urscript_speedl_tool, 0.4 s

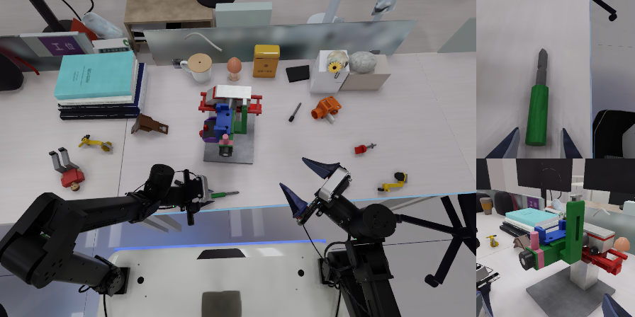R 141 547 193, -73 -1 68, 68 3 73, 86. L -79 774 194, 82 56 14, 16 1 -99, 30. Camera 793, 1 92 39, 100 -1 0

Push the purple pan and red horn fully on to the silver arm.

speedl(in_tool([0.000, 0.000, 0.000, 0.00, 0.00, 0.00]), a=5) # right
rq_move(2) # right
speedl(in_tool([0.000, 0.001, 0.028, 0.00, 0.00, 0.00]), a=5) # left
rq_move(169) # left
